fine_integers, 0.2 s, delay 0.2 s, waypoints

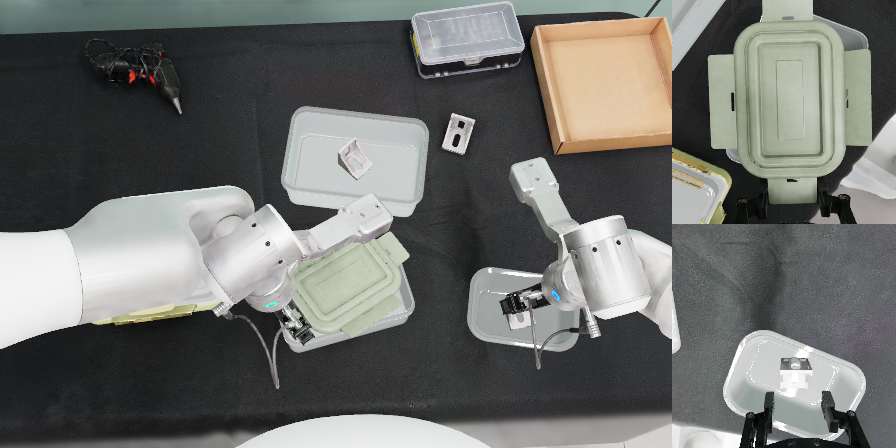R 392 -243 84, 18 4 -98, 23 -97 0, 45. L 378 62 110, 7 -9 -99, -82 -57 -1, 44. Camera 107 14 1055, 38 -1 -93, -4 -100 0
39190,-24259,8412,-30889,-3533,-2841,4485,37830,6175,11030,27324,-14378,1644,4447

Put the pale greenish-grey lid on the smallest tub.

39237,-24245,8463,-30865,-3515,-2731,4610,39296,3980,17681,25163,-13239,6326,0
